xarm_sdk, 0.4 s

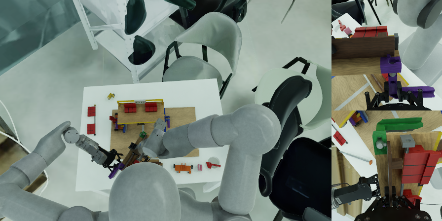R 285 82 232, 14 37 -92, -53 -76 -38, 4. L 258 169 145, -41 -68 -61, -78 61 -16, 15. Camera 18 -35 1278, 40 -2 -92, -7 -100 -1
right.set_servo_cartesian([285.4, 82.2, 231.6, -157.5, 5.1, -32.5])
right.set_gripper_position(48)
left.set_servo_cartesian([257.9, 168.9, 145.3, -165.7, -51.0, -139.2])
left.set_gripper_position(176)

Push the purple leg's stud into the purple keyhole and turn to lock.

right.set_servo_cartesian([285.1, 81.9, 231.4, -157.6, 5.2, -32.6])
right.set_gripper_position(0)
left.set_servo_cartesian([253.3, 165.0, 156.8, -165.5, -51.2, -139.5])
left.set_gripper_position(0)
